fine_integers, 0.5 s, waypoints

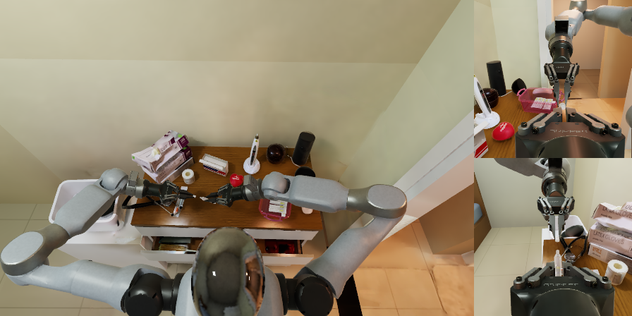R 366 104 201, 5 89 -46, 100 -6 0, 12. L 369 162 222, -4 -97 -26, -100 4 0, 8. Camera -94 -10 1179, 56 -1 -83, 1 -100 1
36585,10398,20103,-16023,-15135,-9747,1235,36868,16177,22218,13601,-14271,10483,754

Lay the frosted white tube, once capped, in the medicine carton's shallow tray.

36585,10394,20127,-15999,-15135,-9754,0,36883,14892,21828,13617,-14272,10502,0
